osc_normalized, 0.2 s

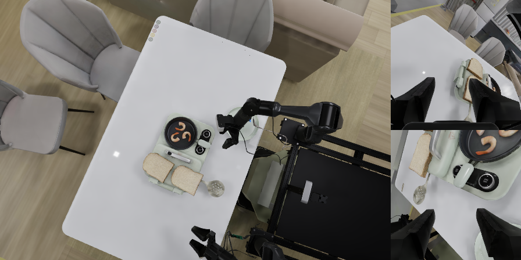R 377 -98 147, 16 64 -75, 41 -74 -54, 67. L 345 319 234, 88 -5 -47, 23 -83 50, 56. Camera 465 22 1137, 5 -11 -99, -92 -39 0

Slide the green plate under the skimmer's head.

[-0.028, -0.165, -0.045, -0.092, -0.075, 0.190, -0.68, 0.000, 0.000, 0.000, 0.000, 0.000, 0.000, -0.35]
